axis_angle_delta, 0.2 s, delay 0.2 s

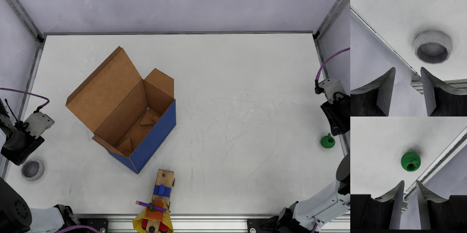R 288 -492 97, 12 5 -99, 50 -86 2, 19. L 213 491 76, 13 19 -97, -58 -78 -23, 40. Camera -25 -3 869, 42 1 -91, 0 -100 -1

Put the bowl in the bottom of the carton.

right position: -0.8 0.3 -0.6; rotation: 0.30 0.95 0.00 1.6; gripper: 2.0
left position: -0.3 -0.3 -1.1; rotation: -0.49 0.47 0.73 2.0; gripper: 4.0
